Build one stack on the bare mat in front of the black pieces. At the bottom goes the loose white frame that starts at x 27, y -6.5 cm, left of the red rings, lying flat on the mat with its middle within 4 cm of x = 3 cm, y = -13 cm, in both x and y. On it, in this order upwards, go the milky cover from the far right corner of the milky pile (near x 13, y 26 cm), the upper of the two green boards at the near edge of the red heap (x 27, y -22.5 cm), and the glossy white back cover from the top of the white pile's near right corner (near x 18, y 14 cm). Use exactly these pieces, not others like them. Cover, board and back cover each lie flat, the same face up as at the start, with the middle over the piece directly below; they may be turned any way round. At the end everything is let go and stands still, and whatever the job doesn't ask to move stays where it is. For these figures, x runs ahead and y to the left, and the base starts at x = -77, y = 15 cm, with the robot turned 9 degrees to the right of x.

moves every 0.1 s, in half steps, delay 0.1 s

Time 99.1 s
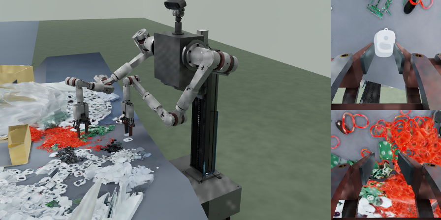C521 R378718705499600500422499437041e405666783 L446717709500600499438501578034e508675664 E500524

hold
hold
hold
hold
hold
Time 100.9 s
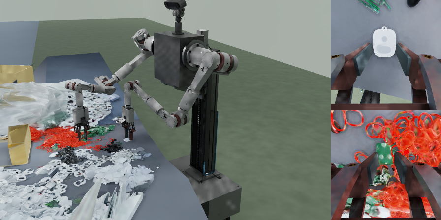C521 R378724705500600500424500435027e407668783 L446724710500600499439501579045e512677666 E500524

hold
hold
hold
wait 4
R500500500500500500516
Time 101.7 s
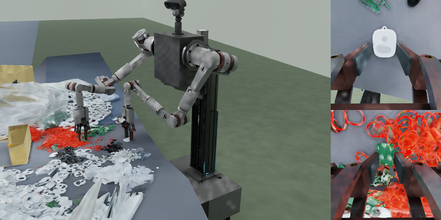C521 R378724705500600501424500435027e407668783 L446724710500600499439501579045e512677666 E500524

R500498500500500500516
R500498500500500500511
hold
hold
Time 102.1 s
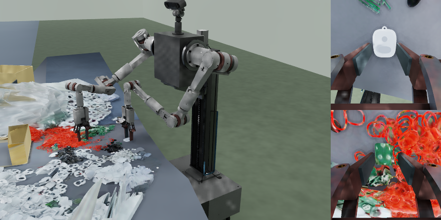C521 R378724705500600501424500435041e407668783 L446724710500600499439501579045e512677666 E500524

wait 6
R502500501
R502500504
R504500505
R505500503499500502500
R503502502495502504500
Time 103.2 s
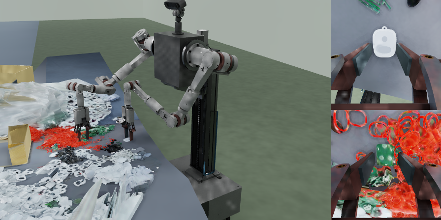C521 R379724705499600500424499435041e408669784 L446724710500600499439501579045e512677666 E500524

R501504503494502506500
R501504503494502506500
R502502501495502504500
R501502503499502502485
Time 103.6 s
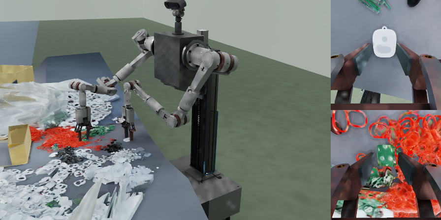C521 R379724705495600496423494436042e409671787 L446724710500600499439501579045e512677666 E500524

R501502503500500500484
R500500500500500500489
R502506504
hold
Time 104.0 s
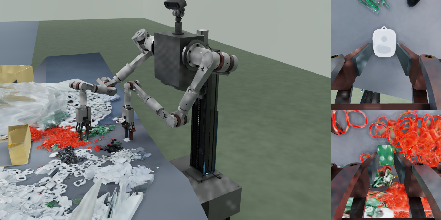C521 R379724705495600495423493436027e409671787 L446724710500600499439501579045e512677666 E500524

hold
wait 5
R502500501500500500517
R502500501500500500517
R505500503500500500512
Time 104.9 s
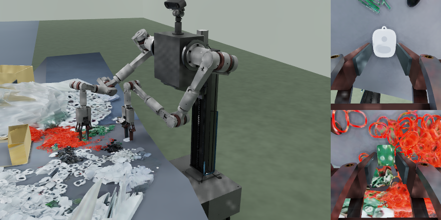C521 R379724705495600495423493436042e409671788 L446724710500600499439501579045e512677666 E500524

R510500507
R508500505
R507500504
R504496500
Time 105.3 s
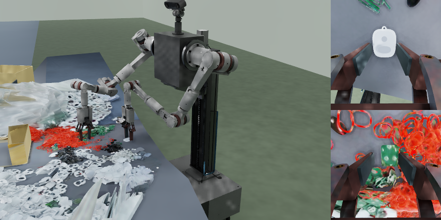C521 R381724706495600495423493436043e410672788 L446724710500600499439501579045e512677666 E500524

R501492498
R500486500
R500480500
R497480498
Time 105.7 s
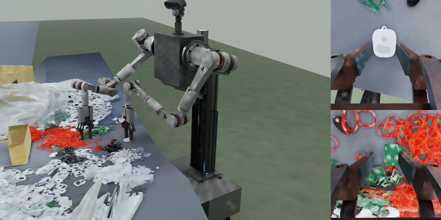C521 R381723708496600497423494436043e409672788 L446724710500600499439501579045e512677666 E500524

R492480495
R492484495
R491488496
R495494497
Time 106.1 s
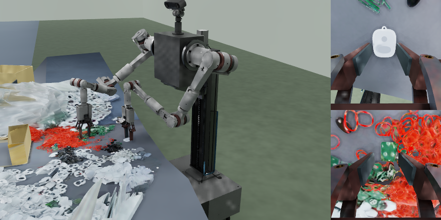C521 R380720707495600496423494437043e408671787 L446724710500600499439501579045e512677666 E500524

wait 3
R500502500500502500500
R500508500500504500500
R501514498500506500500
R501518498500508500500
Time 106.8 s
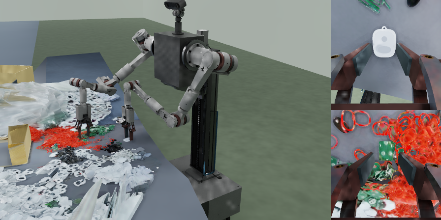C521 R379721706495600496421494440043e408671787 L446724710500600499439501579045e512677666 E500524

R503520499
R502522501
R500516500
R500510500
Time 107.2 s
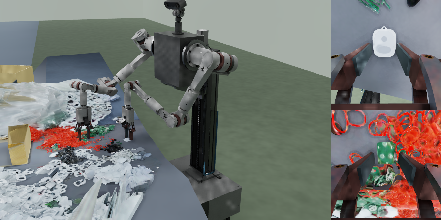C521 R379725706495600496420494441043e409672788 L446724710500600499439501579045e512677666 E500524

R500506500500500500483
R502502501500500500483
R502500501500500500488
R504506505
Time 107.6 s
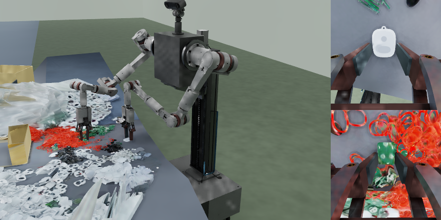C521 R379725706495600496419494441030e410672788 L446724710500600499439501579045e511677666 E500524

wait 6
R500492500 L500490500
R500484500 L501480498
R501472498 L500464500
R501460498 L498452499
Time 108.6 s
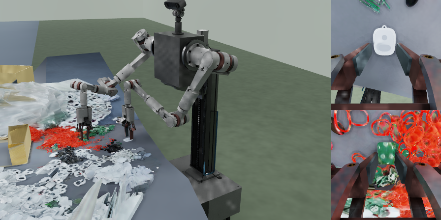C521 R380723707495600497420495441030e409671787 L446721710500600498439501579045e510676666 E500524

R514456500 L498446477502496501500
R529454502 L496444455502492501500
R553462506501498498500 L496456426500486500507
R569470507 L497466405500482500507
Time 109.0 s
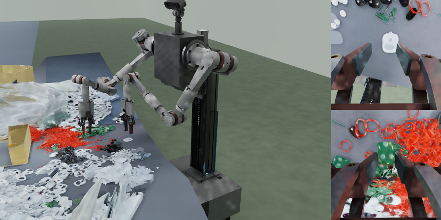C521 R386713708495600497420495441030e410671786 L446709701500600499434501575047e509675662 E500524

R583482508 L497482384500480500505
R595496511501500498500 L495494371500478500500
R602500511502498497500 L497498360500476500500e516504408
R607500512 L498500356500474500500e516498401
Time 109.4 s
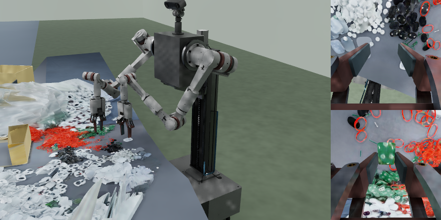C521 R406711710497600498420496440030e417676785 L446707674501600500423501563051e511676649 E500524

R607500512502498497500 L498500356500474500500
R606500513 L495498364500476500500
R595502511501498498500 L497502379500480500500
R587506509 L497504394500482500500
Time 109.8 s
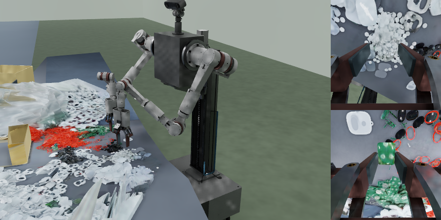C521 R428711713498600500420498439030e427681784 L445707645500600500413500549051e514675633 E500524

R569510507501498498500 L499508421500486500500
R553512506 L501512443499490502500e515494462
R531514503 L501514472e512498474
R513516501 L501516491
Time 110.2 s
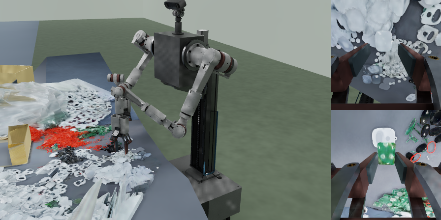C521 R440714714499600500421500438029e434684784 L445709632500600500409500542051e517675626 E500524

R503514502 L501516498
R502512501 L501514498
R500510500 L500510500
R500506500 L500506500
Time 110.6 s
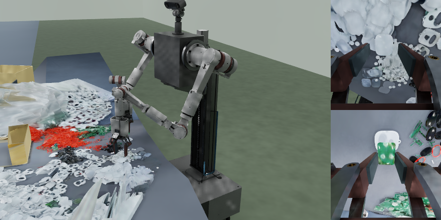C521 R441717714499600500421499438029e435685785 L444712632499600500409499542051e519675625 E500524

hold
hold
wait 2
R502502497 L502504501
R505506492 L502506501
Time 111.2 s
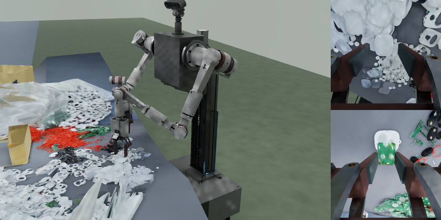C521 R440717714499600500421499439029e436685785 L444712632499600500409499542051e519675625 E500524

R510510485501500498500 L501510503499502497500
R514512483 L501514503
R510514488 L501516503
R505516492 L502516501
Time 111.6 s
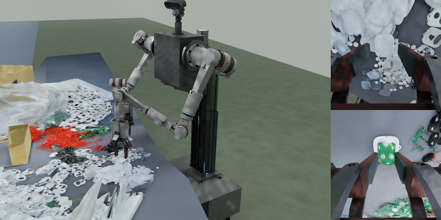C521 R442720711500600501421500439029e437685784 L444715633500600500410500543051e519676625 E500524

R502516497 L502516501
R502514501 L501516498
R500510500 L500512500
R500506500 L502508501
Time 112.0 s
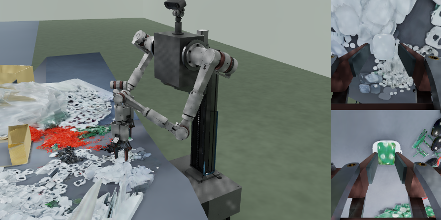C521 R443723710500600500421500439029e438686785 L444718633500600500410501543051e521677625 E500524

R500502500500500500513 L502504501500502500485
R500500500500500500513 L500500500500500500485
R500500500500500500509 L498498499500500500490
hold
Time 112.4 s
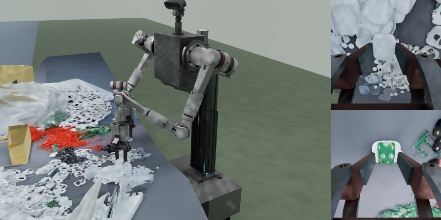C521 R443723710500600500421500439041e438686785 L444719633500600500410500543041e521677625 E500524

hold
hold
L500500500500500500506
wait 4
R500494500 L500496500
R500488500 L500490500
R500476500 L502480501
R499466502 L501474503
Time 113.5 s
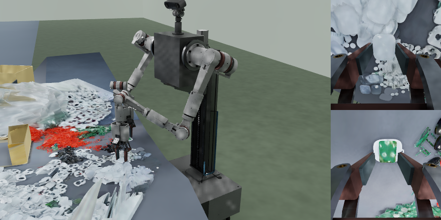C521 R443722712500600502421501439041e437686785 L445718633501600499410501543041e520676626 E500524

R479462525500500500538 L498470525500504500500
R461462549500500500538 L498470547500508500500
R439468580500500500526 L498476577499514502500
R426472600500500500508 L500480600499516502500
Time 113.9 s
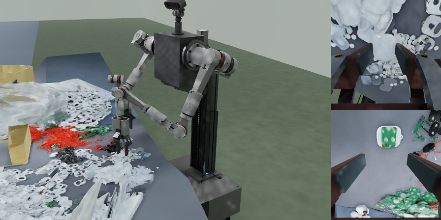C521 R436713721501600501422501438077e432685790 L445711642501600498412501548041e517676630 E500524

R417484613 L500490621502520501500
R414494618 L500496636502524501500
R420498608 L503498643500524500500
R432500594 L502500644500524500500e472492565
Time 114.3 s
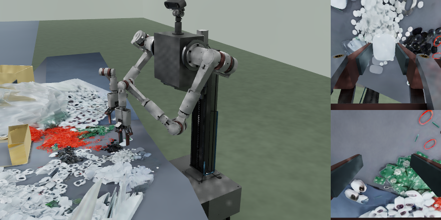C521 R419711745500600501422501438078e424684809 L445710670500600499421501562041e512676643 E500524

R456500564 L502498640500524500500e473490564
R476500537 L502498633500524500500
R490500515 L500502617502520501500
R498500503 L503504599500516500500
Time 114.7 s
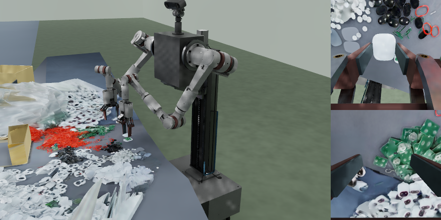C521 R413711754500600502421501439078e421683820 L445710698500600499433501574041e507674656 E500524

L502508570500512500500
L500514548500508500500
L500518522
L501518506
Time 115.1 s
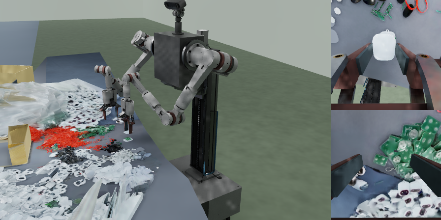C521 R412711754500600502421501439078e421683821 L445713709500600499438501578041e506673663 E500524

L500518500e515512510
L500518500e516512513
L502512504
L502508501
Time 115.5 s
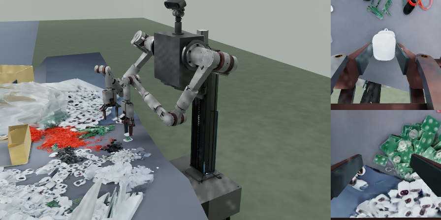C521 R412711754500600502421501439078e421683821 L446717709500600498438501578041e507674664 E500524

hold
hold
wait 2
L497502501
L496506500
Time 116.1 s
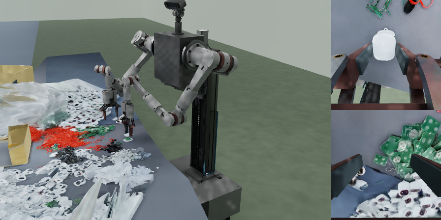C521 R413711754500600502421501439078e421683821 L445718709500600498438501578041e508675664 E500524

L494512498502500501500
L493518500
L496520500
L500520500e514510511
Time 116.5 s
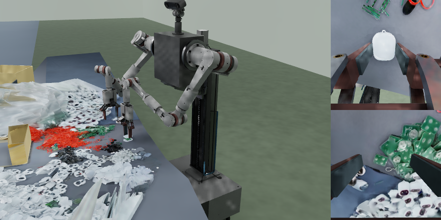C521 R413711754500600502421501439078e421683821 L444722709499600499438500578041e509676664 E500524

L501514498e515510514
L503510502
L502504501500502500514
L500500500500502500513
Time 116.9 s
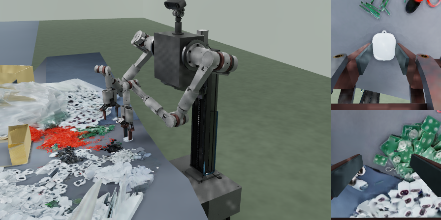C521 R413711754500600502421501439078e421683821 L444723709500600499438500579043e510677665 E500524

L500500500500500500509
hold
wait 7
L500492500
L500484500
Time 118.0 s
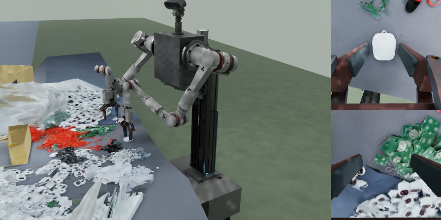C521 R413711754500600502421501439078e421683821 L444723709500600499438501579052e510676665 E500524

L498470499
L498458499
L509452479502500501526
L517450459502500501526
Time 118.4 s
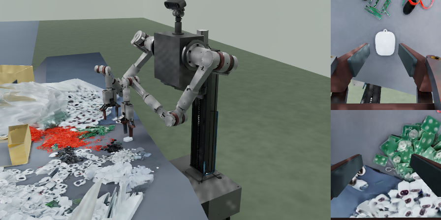C521 R413711754500600502421501439078e421683821 L446715707500600500439500579060e509676664 E500524

L525458435500500500517
L532464421
L536480411
L538492408
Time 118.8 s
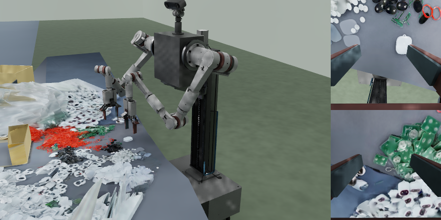C521 R413711754500600502421501439078e421683821 L452707691500600500439500579077e512678656 E500524

L534498417
L529502426
L520502451
L513500473
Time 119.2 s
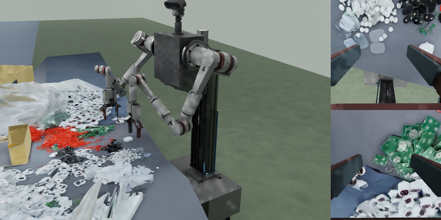C521 R413711754500600502421501439078e421683821 L459707676500600499438501579077e518681647 E500524

L505500489
hold
hold
hold
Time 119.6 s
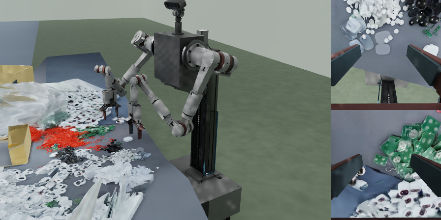C521 R413711754500600502421501439078e421683821 L459707674500600499438500579077e519681645 E500524

hold
hold
hold
hold
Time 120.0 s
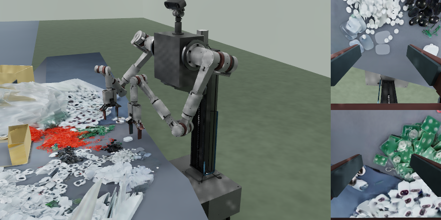C521 R413711754500600502421501439078e421683821 L459707674500600499438500579077e519681645 E500524

hold
hold
hold
hold
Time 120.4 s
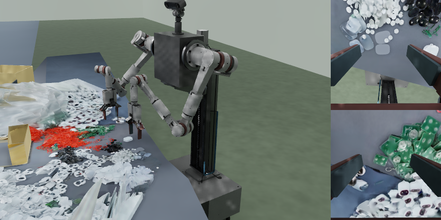C521 R413711754500600502421501439078e421683821 L459707674500600499438500579077e519681645 E500524

hold
hold
hold
hold
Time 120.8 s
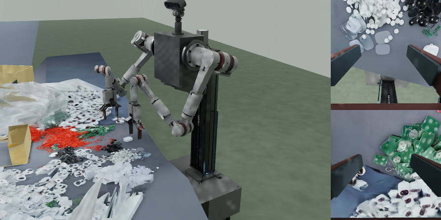C521 R413711754500600502421501439078e421683821 L459707674500600499438500579077e519681645 E500524

done
